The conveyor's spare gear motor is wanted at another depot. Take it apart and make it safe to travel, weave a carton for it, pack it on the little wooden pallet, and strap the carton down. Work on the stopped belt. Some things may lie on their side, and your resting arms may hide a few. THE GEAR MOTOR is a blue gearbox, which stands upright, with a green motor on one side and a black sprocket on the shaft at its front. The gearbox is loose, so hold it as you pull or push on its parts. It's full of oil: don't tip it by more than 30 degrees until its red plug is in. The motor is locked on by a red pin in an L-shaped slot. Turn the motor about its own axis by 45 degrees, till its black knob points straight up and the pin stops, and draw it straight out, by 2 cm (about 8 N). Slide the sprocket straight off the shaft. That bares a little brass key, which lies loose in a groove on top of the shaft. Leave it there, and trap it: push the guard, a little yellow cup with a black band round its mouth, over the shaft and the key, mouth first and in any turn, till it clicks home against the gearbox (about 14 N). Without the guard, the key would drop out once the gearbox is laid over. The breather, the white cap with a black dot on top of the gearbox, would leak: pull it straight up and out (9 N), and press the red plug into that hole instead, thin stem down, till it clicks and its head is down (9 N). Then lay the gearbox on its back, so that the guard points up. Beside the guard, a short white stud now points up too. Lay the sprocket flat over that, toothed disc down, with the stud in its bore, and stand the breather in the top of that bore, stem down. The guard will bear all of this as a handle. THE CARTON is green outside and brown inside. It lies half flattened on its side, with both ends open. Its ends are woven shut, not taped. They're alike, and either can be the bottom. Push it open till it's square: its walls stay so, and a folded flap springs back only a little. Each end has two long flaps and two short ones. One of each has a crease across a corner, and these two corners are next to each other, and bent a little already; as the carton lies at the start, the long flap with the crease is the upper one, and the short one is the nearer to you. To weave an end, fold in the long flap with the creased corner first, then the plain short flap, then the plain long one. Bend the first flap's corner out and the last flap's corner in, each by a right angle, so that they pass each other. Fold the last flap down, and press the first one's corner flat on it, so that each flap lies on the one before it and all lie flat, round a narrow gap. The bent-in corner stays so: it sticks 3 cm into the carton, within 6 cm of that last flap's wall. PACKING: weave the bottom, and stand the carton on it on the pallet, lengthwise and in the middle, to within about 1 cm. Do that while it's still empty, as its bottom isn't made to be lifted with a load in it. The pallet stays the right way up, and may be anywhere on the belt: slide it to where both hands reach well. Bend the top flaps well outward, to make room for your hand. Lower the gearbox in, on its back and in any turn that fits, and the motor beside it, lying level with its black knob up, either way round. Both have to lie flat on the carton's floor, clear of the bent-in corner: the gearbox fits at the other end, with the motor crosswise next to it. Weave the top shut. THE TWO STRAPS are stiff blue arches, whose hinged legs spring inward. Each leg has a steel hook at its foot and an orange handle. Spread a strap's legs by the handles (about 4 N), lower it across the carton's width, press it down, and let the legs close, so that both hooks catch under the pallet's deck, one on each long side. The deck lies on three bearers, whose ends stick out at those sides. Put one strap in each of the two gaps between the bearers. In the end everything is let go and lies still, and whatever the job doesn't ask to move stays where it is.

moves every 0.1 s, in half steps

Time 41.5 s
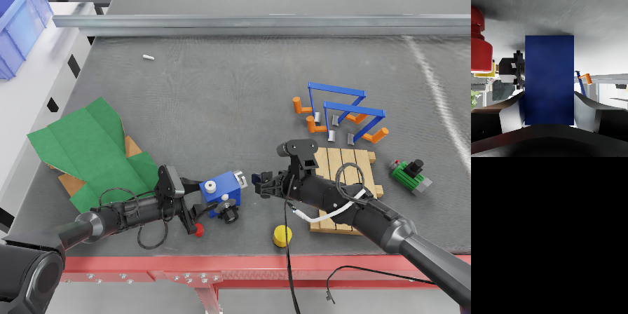C555 R517653340449563559414464465054 L486671339586532541457500590054

R404502442521480515500
R404508438521482515500
R420526443523490510500
R450522467518498505500
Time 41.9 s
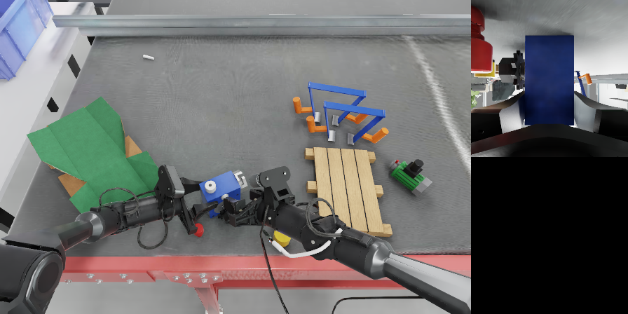C555 R502657329439554558421462451054 L486671339586532541457500590054

R464540472520504495500
R478562472527510486500
R482584467538514474500
R501580482538516468500
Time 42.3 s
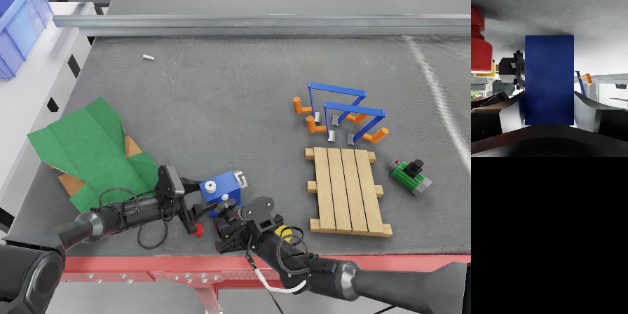C555 R498669323446550568416476451054 L486671339586532541457500590054

R514564499538516468500
R519542509532514472500
R517530509526510478500
R510514507517506485500
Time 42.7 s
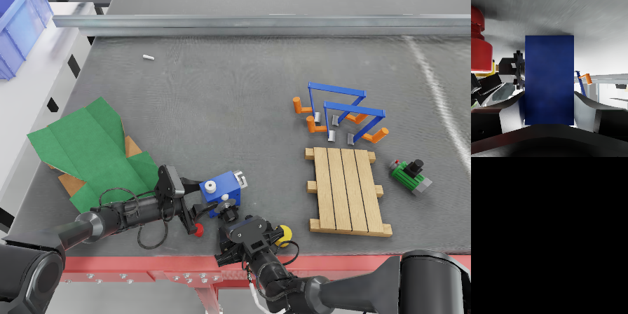C555 R501678323458547578411494456054 L486671339586532541457500590054

R504502506513502491500
R502494504508498497500
R500490504508498499500
R498490504508498499500
